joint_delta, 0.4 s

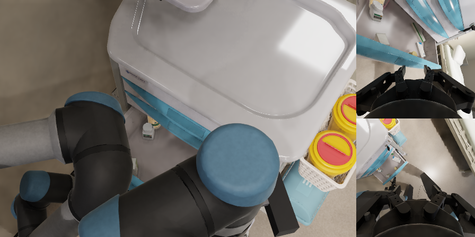R joints -205 -116 116 -88 -90 17, 328 -254 308, -2 1 -100, -66 -75 1, 85. L joints -221 3 123 -268 -94 -59, 416 41 -242, 54 -57 -62, 3 -72 69, 52. Camera 174 -299 973, 38 27 -88, 58 -81 0

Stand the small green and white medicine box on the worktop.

L500331571771513600500
